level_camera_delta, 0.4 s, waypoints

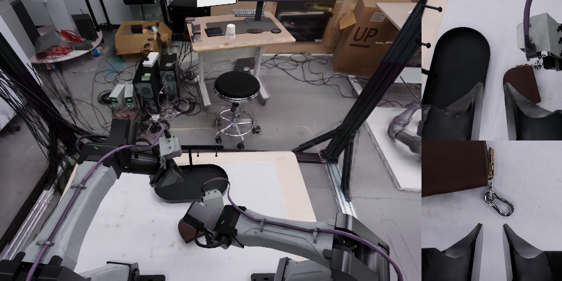R 11 743 225, -10 91 40, 97 0 25, 22. L -97 562 344, 84 50 20, 22 2 -98, 24. Camera 809, -1 76 65, 100 1 0

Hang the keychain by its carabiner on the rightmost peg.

R501501499499500499499 L514498495503511494499
